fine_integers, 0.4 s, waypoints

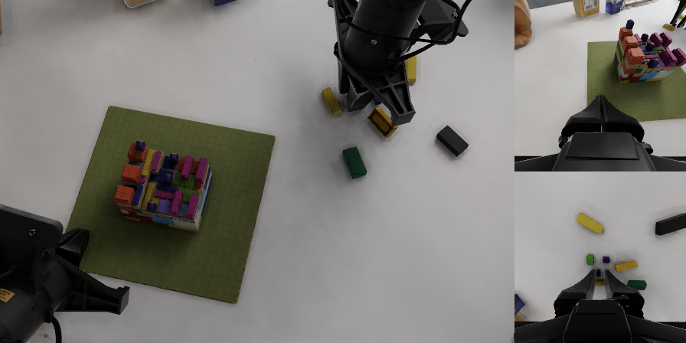R 357 -195 17, -3 15 -99, -100 -9 1, 15. L 272 132 13, 62 -40 -68, -54 -84 0, 0. Camera 8 -3 688, 39 -9 -92, -27 -96 -2
35680,-19513,1728,-22460,20506,1912,1522,27209,13206,1329,25795,-7518,11349,0

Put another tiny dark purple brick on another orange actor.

35986,-19622,1380,-22544,20405,1592,1504,26833,13335,759,25995,-7765,10851,0
